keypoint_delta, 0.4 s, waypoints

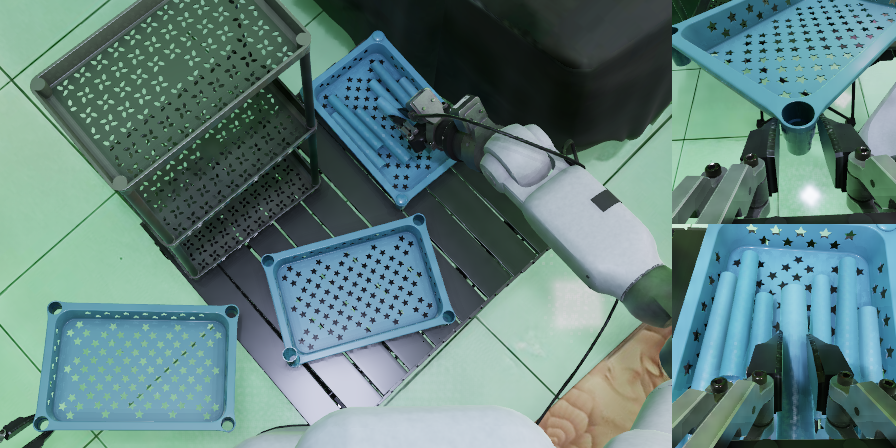R 104 1276 502, -49 72 50, 72 0 70, 18. L -411 1149 -11, 55 64 54, 71 -1 -71, 24. Camera 1340, 0 97 24, 100 0 0

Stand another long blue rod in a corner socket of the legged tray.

R507474492513500514488500489 L500500500483500517517500483
